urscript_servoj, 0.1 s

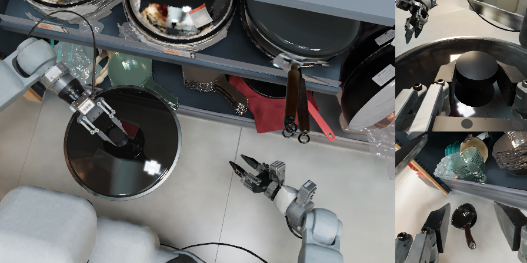R joints -134 24 73 107 76 -12 -54, 329 -297 275, 48 80 -35, 61 -59 -52, 49. L joints 11 -36 26 -100 -51 4 84, 299 31 381, -48 -83 -29, -86 51 -3, 40. Camera 90 -231 1524, 23 5 -97, 22 -98 0
servoj([-2.3473, 0.4109, 1.2813, 1.8593, 1.3245, -0.2070, -0.9453]) # right
rq_move(131) # right
servoj([0.2005, -0.6208, 0.4504, -1.7371, -0.8871, 0.0667, 1.4731]) # left
rq_move(155) # left

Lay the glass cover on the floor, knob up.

servoj([-2.3395, 0.4628, 1.2648, 1.8292, 1.1351, 0.0178, -0.8856]) # right
rq_move(151) # right
servoj([0.1997, -0.6215, 0.4486, -1.7378, -0.8897, 0.0639, 1.4762]) # left
rq_move(255) # left
